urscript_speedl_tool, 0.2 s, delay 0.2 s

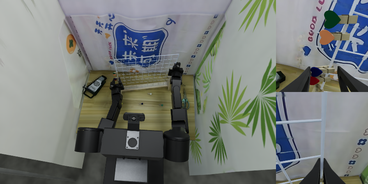R 292 998 765, 11 13 99, 99 -1 -11, 4. L -164 1119 709, -7 -5 100, 96 -27 6, 44. Camera 1365, 1 88 47, 100 -1 0

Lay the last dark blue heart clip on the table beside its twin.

speedl(in_tool([0.000, 0.000, 0.000, 0.00, 0.00, 0.00]), a=5) # right
rq_move(255) # right
speedl(in_tool([0.003, -0.010, 0.000, -0.01, 0.00, 0.01]), a=5) # left
rq_move(182) # left
